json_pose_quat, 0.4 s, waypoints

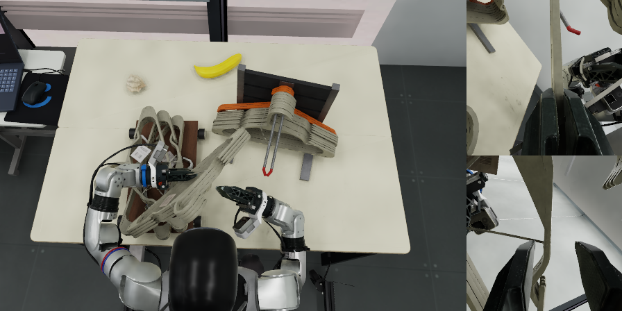R 220 -21 323, 21 85 48, -28 -42 86, 33. L 281 59 248, 8 -99 -10, -59 -12 80, 5. Camera -11 -45 1102, 38 0 -93, 1 -100 0
{"right": {"position": [0.220, -0.021, 0.323], "rotation": [0.176, 0.016, 0.510, 0.842], "gripper": 0.033}, "left": {"position": [0.281, 0.059, 0.248], "rotation": [0.630, 0.712, -0.204, 0.234], "gripper": 0.005}}

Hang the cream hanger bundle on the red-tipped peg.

{"right": {"position": [0.230, 0.011, 0.341], "rotation": [0.171, 0.024, 0.506, 0.845], "gripper": 0.034}, "left": {"position": [0.281, 0.059, 0.253], "rotation": [0.637, 0.703, -0.207, 0.238], "gripper": 0.000}}
